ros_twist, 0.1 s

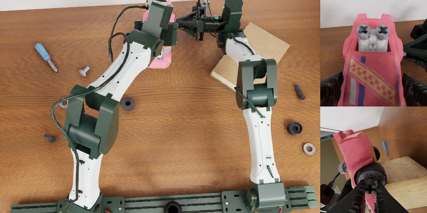R 600 -57 101, 12 99 -2, -26 1 -97, 18. L 547 20 146, 71 -9 -70, -13 -99 0, 84. Camera 16 28 886, 33 -1 -94, -5 -100 -1

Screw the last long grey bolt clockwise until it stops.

right_twist: {linear: {x: 0.002, y: -0.001, z: 0.004}, angular: {x: -0.01, y: -0.08, z: -0.01}}
right_gripper: {position: 0.017}
left_twist: {linear: {x: 0.000, y: 0.000, z: 0.000}, angular: {x: 0.00, y: 0.00, z: 0.00}}
left_gripper: {position: 0.074}
